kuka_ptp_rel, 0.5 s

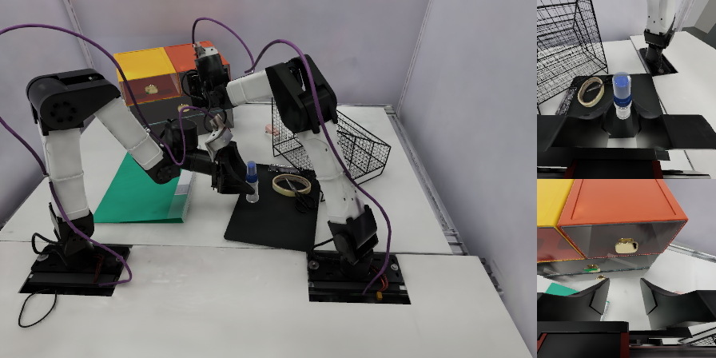R joints 44 124 96 8 23 6, 489 80 161, 89 32 -31, 35 -94 3, 63. L joints -47 105 34 61 54 8, 173 -71 95, -19 -98 -11, -98 19 0, 29. Camera -437 -137 637, 76 3 -65, 4 -100 0

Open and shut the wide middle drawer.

R: PTP_REL {A1 0.00, A2 0.00, A3 -0.14, A4 0.00, A5 0.00, A6 0.00}
R: GRIP(62.0)
L: PTP_REL {A1 2.92, A2 -23.67, A3 -6.03, A4 -22.31, A5 -10.23, A6 -5.17}
L: GRIP(0.0)
